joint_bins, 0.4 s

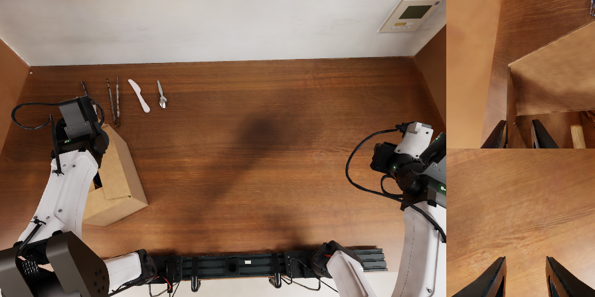R joints -35 62 50 -34 -12 -11, 281 -403 206, 66 -22 -71, -33 -95 -1, 30. L joints 13 86 61 -22 -39 28, 354 446 187, 34 73 -59, 17 -67 -72, 19. Camera 67 31 793, 36 -2 -93, -3 -100 0

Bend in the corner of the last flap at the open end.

128 128 128 128 128 128 82 119 123 156 73 133 101 55
